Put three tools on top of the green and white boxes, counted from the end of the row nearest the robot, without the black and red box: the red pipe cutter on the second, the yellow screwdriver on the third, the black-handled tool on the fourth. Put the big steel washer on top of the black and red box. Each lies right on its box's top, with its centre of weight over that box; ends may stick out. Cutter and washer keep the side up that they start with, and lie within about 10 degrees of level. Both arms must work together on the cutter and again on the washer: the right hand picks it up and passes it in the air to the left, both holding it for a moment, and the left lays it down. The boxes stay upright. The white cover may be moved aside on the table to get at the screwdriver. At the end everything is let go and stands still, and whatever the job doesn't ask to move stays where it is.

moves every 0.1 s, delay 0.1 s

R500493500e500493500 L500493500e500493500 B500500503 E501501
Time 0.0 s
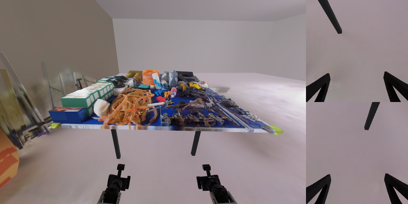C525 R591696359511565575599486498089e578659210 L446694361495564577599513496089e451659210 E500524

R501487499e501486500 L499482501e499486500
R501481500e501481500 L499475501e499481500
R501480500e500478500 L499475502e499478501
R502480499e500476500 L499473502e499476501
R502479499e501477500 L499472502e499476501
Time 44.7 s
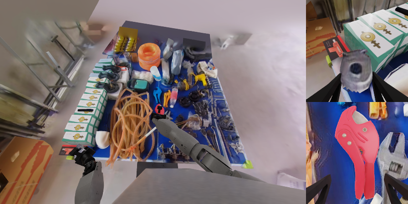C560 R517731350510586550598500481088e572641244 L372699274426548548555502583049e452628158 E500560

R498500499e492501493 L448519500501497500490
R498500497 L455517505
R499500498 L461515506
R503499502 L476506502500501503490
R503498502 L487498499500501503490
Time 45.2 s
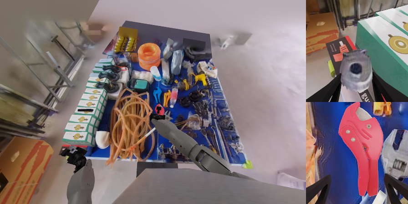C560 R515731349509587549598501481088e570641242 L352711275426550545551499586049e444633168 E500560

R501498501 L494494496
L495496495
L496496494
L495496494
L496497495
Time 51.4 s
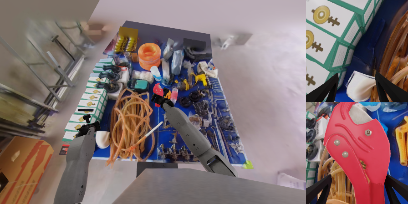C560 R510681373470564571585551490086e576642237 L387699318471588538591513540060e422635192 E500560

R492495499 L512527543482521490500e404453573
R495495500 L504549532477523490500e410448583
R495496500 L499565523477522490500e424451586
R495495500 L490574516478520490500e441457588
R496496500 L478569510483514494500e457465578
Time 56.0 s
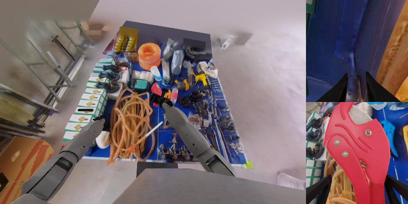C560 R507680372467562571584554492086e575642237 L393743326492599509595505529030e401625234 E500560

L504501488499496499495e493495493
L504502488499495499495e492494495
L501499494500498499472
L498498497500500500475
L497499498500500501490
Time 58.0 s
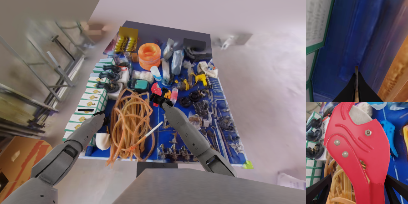C560 R507680372466562571584554492086e575642237 L389744337490599508595507531004e404623247 E500560

L501493550501510500497e530488556
L505491550500512499497e536486559
L509488543500515500496e527486546
L510484536501517500497e516487532
L507467527502516500497
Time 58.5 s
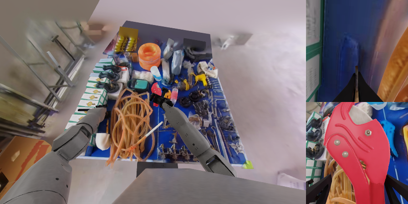C560 R507680372466562571584554492086e575642237 L390743355492599510599507511004e414618268 E500560

L506455517502514499497
L496442502501513500497e435474468
L488432494501511501497e432467465
L489424493501511501497e433461466
L494415495501512500497e437455469
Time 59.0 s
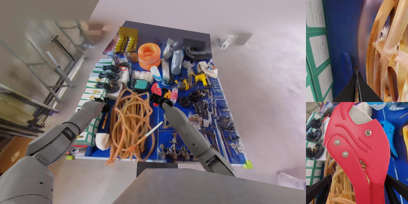C560 R507680372466562571584554492086e575642237 L393724362495599515599506491004e399610264 E500560

L495415495501517500497e440447474
L491417493502522500497e443441479
L482439487500527501497e453444485
L475459483499531502497e463450489
L471476484499531502497e474460493
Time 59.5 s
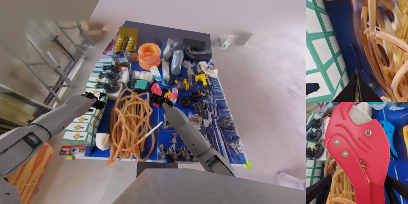C560 R507680372466562571584554492086e575642237 L393701359501599516594504467004e380595256 E500560

L470486488500526502497
L476490492500523501497
L482495490499523500497
L482496490499524500497
L481496490499524501497
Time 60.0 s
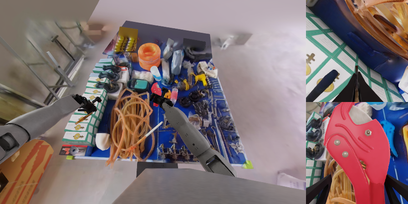C560 R507680372466562571584554492086e575642237 L381697349508599511562504422004e371582253 E500560

L478496490499523502497
L477496489499523501497
L480496489499523501497
L481497488499523501497
L481498488499523501497
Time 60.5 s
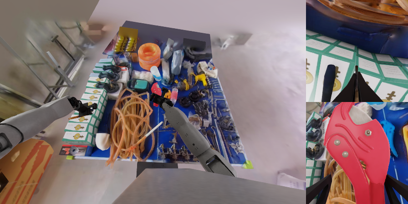C560 R507680372466562571584554492086e575642237 L373697342511599505521503402004e370579253 E500560

L480499488498522501497
L486511493499513501497
L493522500500505501497
L499524501e512520507
L507523500e512519505
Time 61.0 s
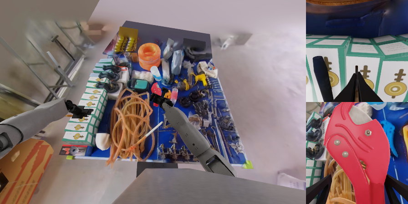C560 R507680372466562571584554492086e575642237 L363702339509600501496502400004e370580253 E500560

L508514498499500499526
L503505499499500500526
L501500501501500500520
hold
hold
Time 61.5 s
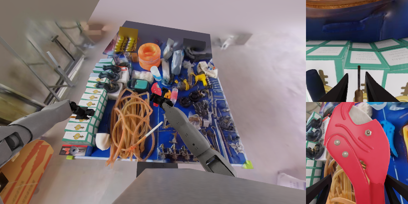C560 R507680372466562571584554492086e575642237 L366706339511599501494501400028e373584255 E500560

hold
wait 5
L501484500
L502468500
L514454501
L523444507504500501500
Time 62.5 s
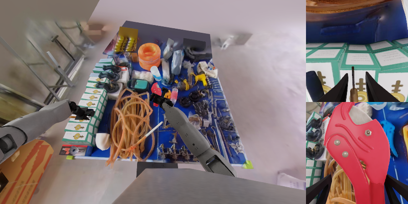C560 R507680372466562571584554492086e575642237 L368701336510599499494499400029e370581251 E500560

L544457508512505500505
L556474506519510501505
L560488497520512502506
L564495492520512502500
L563495494520512502506
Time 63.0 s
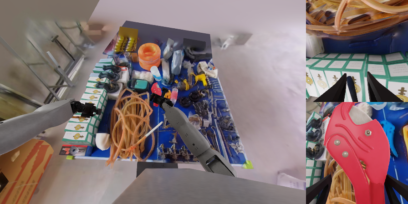C560 R507680372466562571584554492086e575642237 L392686341510596526481528406034e363570242 E500560

L563493497521512502504
L562492499521512502506e502511491
L562493498521512502505e504516494
L568494498524513502506
L574498493522514501500
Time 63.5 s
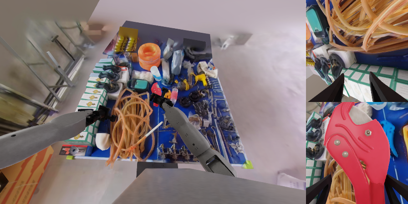C560 R507680372466562571584554492086e575642237 L420681342513579560461560430042e363574238 E500560

L574498494520513500506
L568492501521512501505
L567491502521512501506
L567492502522512501500
L567495502521511501505e525538510
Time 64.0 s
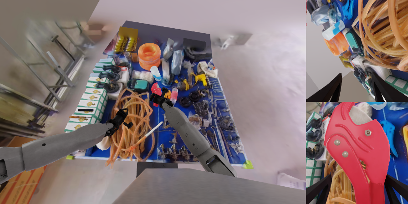C560 R507680372466562571584554492086e575642237 L451679340527555579448578464049e369585241 E500560

L566500502519511501500e529541510
L562503503517509501500
L560504505516509501500
L558502509515508500500
L555502512514507500500
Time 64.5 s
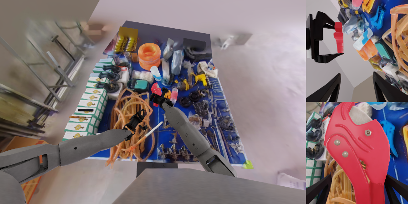C560 R507680372466562571584554492086e575642237 L484679341543524587443582506053e384605247 E500560

L548502512512506500500e534530507
L542501511510505500500e532527503
L523503504504502500500
L509505497
hold
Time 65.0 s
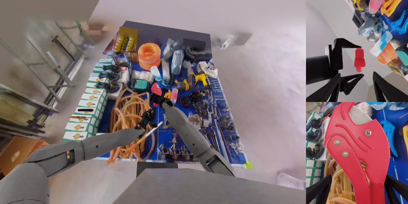C560 R507680372466562571584554492086e575642237 L503680345550510586444579524053e397616251 E500560

L497498502
L498498502
L499498502
L499498501
L500498501
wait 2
L500498501
hold
L502498510
L505499520
L507498527
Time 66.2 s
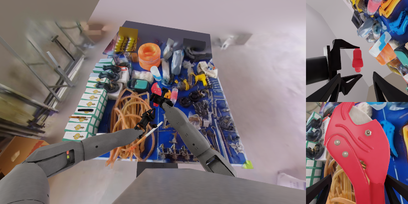C560 R507680372466562571584554492086e575642237 L502681346550511586443579523053e398617252 E500560

L512496527e517509507
L514497521e517510504
L513501515
L513507509
L512504512
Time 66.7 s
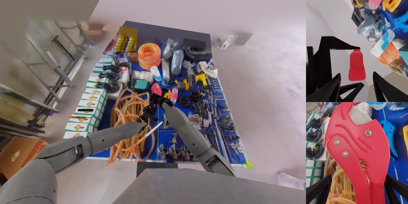C560 R507680372466562571584554492086e575642237 L506680358549510586443579523053e404619255 E500560

L509500509499500499460
L506498504500500499460
L503498500500500499461
L502499499500501499479
L502499499500501500479
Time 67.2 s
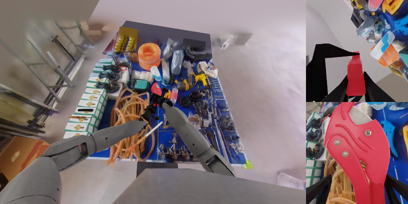C560 R507680372467562571584554492086e575642237 L509681361550511586443579523022e407621257 E500560

L502498500500500500479
L501499499
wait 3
R500499500500500500514
R500499500500500500505
hold
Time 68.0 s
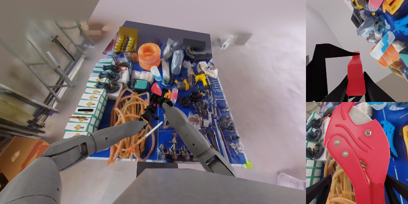C560 R507680372466562571584554492086e575642237 L509682361549511586443579522022e407621257 E500560

L501498500
R502504498 L505492499503502499490
R504509496 L506485502504502498490
R504509496 L501485508503500498483
R503505498 L498488509503499499484
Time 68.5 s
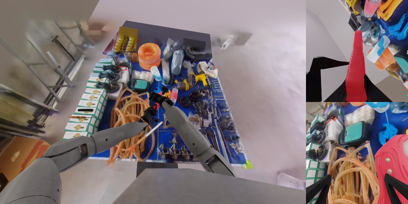C560 R506677374465560572583556493089e575642238 L509685358550515585442579520017e407621256 E500560

R502502498 L498493506502499499484
R501502498 L500497501
R500501498
R505492492 L501501498
R510484485 L501501498
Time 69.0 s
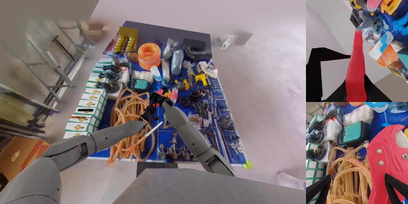C560 R507677374466560572583555493089e575642238 L508683361549512586443579522017e407621257 E500560

R523479480 L490504497
R535479480 L478508496
R551484482 L460503494499498500490
R558487483 L444498494499495501490
R549490485 L434496490501487497490
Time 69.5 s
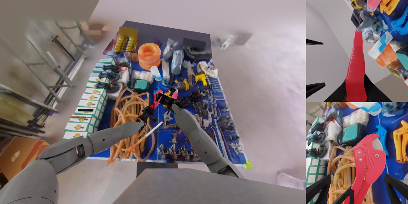C560 R522668364466561572583555493089e585643228 L501683358550511586445580522017e404620253 E500560

R537492487e520497480 L433496485504480493490e484503457
R516494493e507499488 L438503478503476490490e495513450
R499496496 L446509468502477488490e502517445
R494498498 L440510464503474487490e506518441
R497497500 L429510465503470487490e511519437
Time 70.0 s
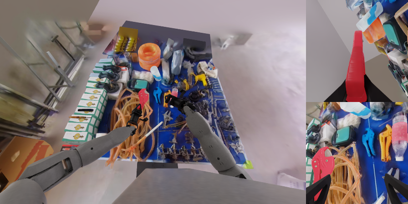C560 R535667360467562571584554492089e594642221 L474681355523502597450586510017e397621238 E500560

R498496501 L421508465504467486490e516520434
R498497501 L417507463505465486490e523522431
R499498501 L413509459506463485490e531523428
L408512455505462484490e539524426
L401514452505460483490e547524426
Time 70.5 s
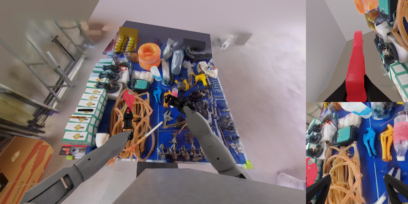C560 R535666360466561571583555492089e594642221 L450681348487495599462593500017e403628220 E500560

L395516449505459483490e553523429
L391517447505459483490e559522435
L392519445505460483490e563521444
L398521446504462484490e563518457
L407521450504465484490e561516471
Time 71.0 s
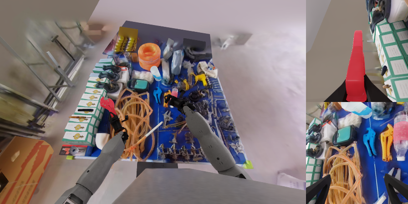C560 R534666360466561571583555492089e594642221 L415683337443495582483598494017e419636202 E500560

L415519456505468485490e557515486
L421516462506470486490e551513499
L444524475505480491490e543511511
L468532488503490495490e533509519
L494534502
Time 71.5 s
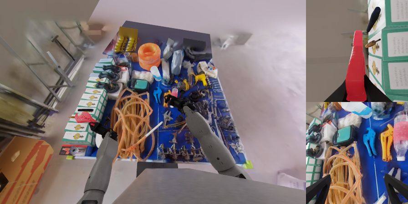C560 R534666360466561571583555493089e594642221 L378693320412506547505600496017e440642198 E500560

L505528509502504500490
L503523508501503499490
L501522504499502497490e517503513
L501515502499502497538e515502507
L505512500500501496538
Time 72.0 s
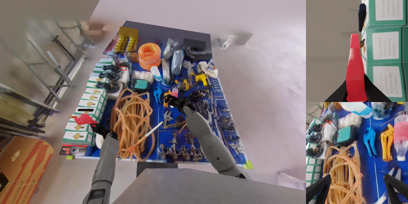C560 R534666360466561571583555493089e594642221 L376701322412502547501600499020e447644206 E500560

L509511501499502496531
L505511499498502496511
L504511499499502496500
L504512498499502496500
L503508499499502497500
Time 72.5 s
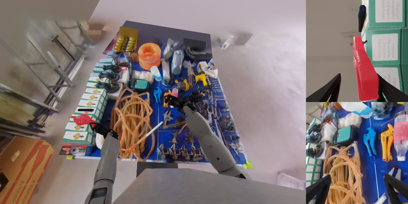C560 R534666360466561571583555493089e594642221 L377702323412502548502600500053e449645207 E500560

L502505499
L501503498
L500501499
L500500500
hold
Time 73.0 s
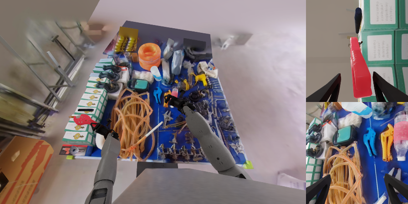C560 R534666360466561571583555493089e594642221 L378703323413504549504600499053e449644207 E500560

L500497500501500501500
L499495500501500503500
L500494500502500504493
L500494500502500504493e516501507
L499495500501499503460e515501506
L504500502501499499460
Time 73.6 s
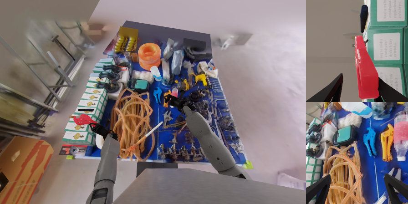C560 R534666360466561571583555493089e594642221 L377701322413498549499600501039e451645207 E500560

L506499504501500500468
L502496502500500501484
L502496503500501501484
L502497502500501501484
L502490501500500501490
L501484500500499501490
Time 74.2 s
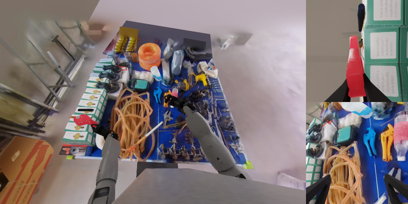C560 R534666360466561571583555493089e594642221 L377703321412500548500600501016e453645208 E500560

L501484498501496501490
L499487495501492502490e523501509
L498488495501490502490e529501515
L501489497501490502490
L504490500501492502490
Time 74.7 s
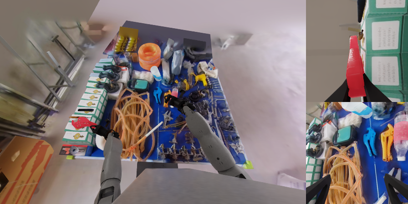C560 R534666360466561571583555493089e594642221 L378702318408503538503600499016e460645209 E500560

L500491497500491503490
L497491495500490503490e520498519
L497491495500490502490e522498520
L499490499501494502490
L503491503
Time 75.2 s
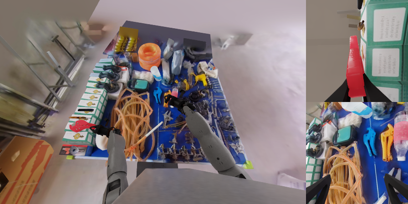C560 R534666360466561571583555493089e594642221 L377701315403503524503600498016e468645216 E500560

L500492503501501503490
L498491502500501503490
L498491502500501503490
L498491502501501503490
L497491502
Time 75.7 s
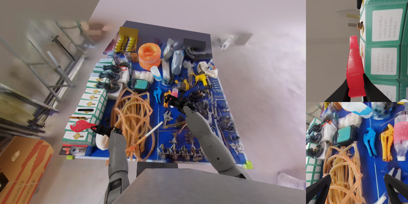C560 R534666360466561571583555493089e594642221 L379702315403504523504600498016e470645217 E500560

L497492502
L498492502
L498493502
L498494501
L499496501
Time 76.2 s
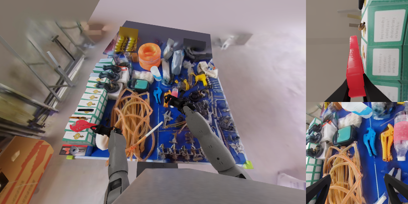C560 R534666360466561571583555493089e594642221 L378701315403503523502600499016e470645217 E500560

L500497501
L500498501
L500498501
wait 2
L499499501497499499490
L497499502495499498490
L496500502495499498490
L495499501495499499490e501499504
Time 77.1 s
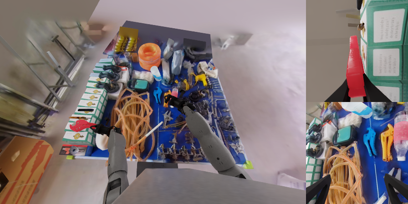C560 R534666360466561571583555493089e594642221 L378700316403505523504600495016e469645217 E500560

L496503499495498499490e505498506
L499507499497498498490
L503507501499499498532
L503505500499500498532
L503507498499499497526
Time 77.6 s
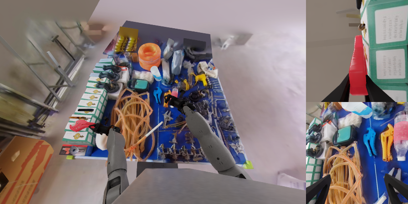C560 R534666360466561571583555493089e594642221 L376699317403503522501600491031e469645219 E500560

L503513495499498494507
L502514495499499494500
L503514495499499494500
L502511495499499496500
L502509496499499497500
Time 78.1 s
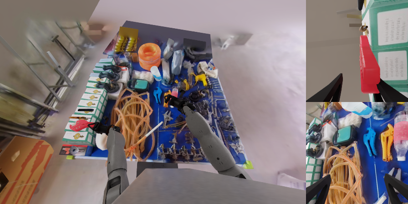C560 R534666360466561571583555493089e594642221 L376699318402503522501600490047e469645219 E500560

L502506497
L501504497
L501502498
hold
L501503499500500499512
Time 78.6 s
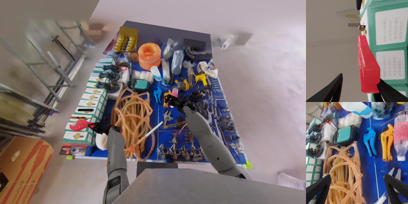C560 R534666360466561571583555493089e594642221 L376700317402505521503600491047e469645219 E500560

L502504499500500500512
L513503500500505500510
L525502501500509500500
L532501499500512500505e512498473
L531503495499512500500
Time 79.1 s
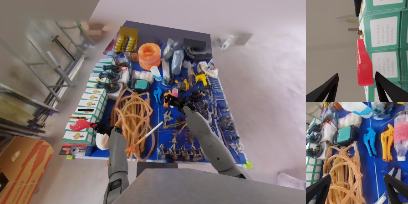C560 R534666360466561571583555493089e594642221 L382701318405505529503600490061e469645214 E500560

L529493495498512495500
L527482498497513490500
L518462499497514486500
L507454497495514483500
L502455497496512486500
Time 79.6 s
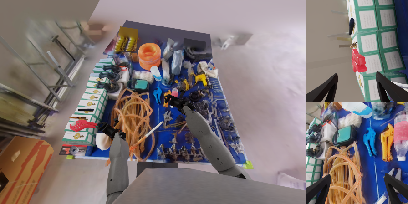C560 R534666360466561571583555493089e594642221 L397696318417527548521596483063e468643195 E500560

L503460499497510489500e483492471
L503478500499506495500e500495487
L504492501
L505503500
hold
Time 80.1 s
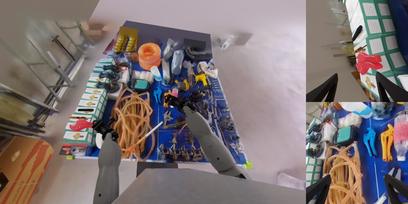C560 R534666360466561571583555493089e594642221 L398683318426538556530593477063e460641184 E500560

hold
hold
hold
hold
hold
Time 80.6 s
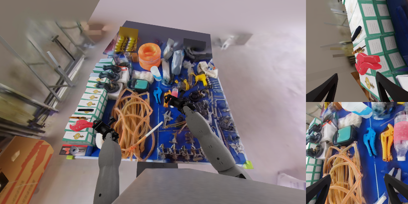C560 R534666360466561571583555493089e594642221 L398683318427538556530593477063e460641184 E500560

hold
hold
hold
hold
hold
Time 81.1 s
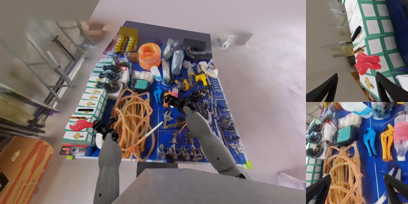C560 R534666360466561571583555493089e594642221 L398683318427538556530592477063e460641184 E500560

hold
hold
hold
hold
hold
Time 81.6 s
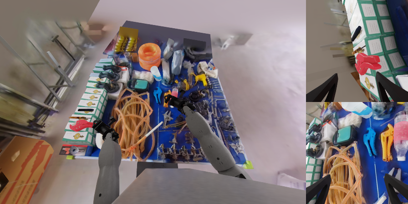C560 R534666360466561571583555493089e594642221 L398683318427538556530593477063e460641184 E500560

done
